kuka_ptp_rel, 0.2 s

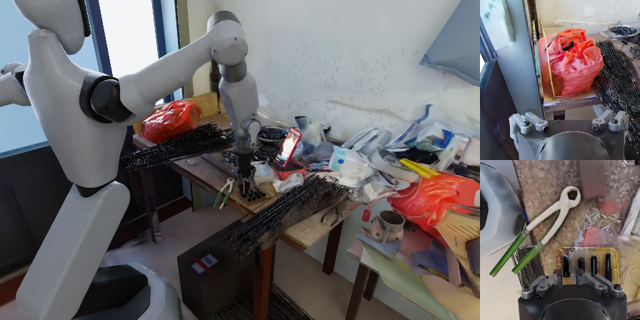R joints -101 -39 25 108 64 -25 -30, 334 -415 2, 0 0 -100, 89 -46 0, 18. L joints 134 -52 -110 -124 -52 34 49, 300 437 220, 74 -33 -58, -40 -92 1, 90. Camera -518 -931 681, 75 47 -47, 53 -85 0

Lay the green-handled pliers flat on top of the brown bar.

R: PTP_REL {A1 2.39, A2 -0.36, A3 -0.98, A4 0.42, A5 1.37, A6 -0.69, A7 -1.29}
R: GRIP(18.8)
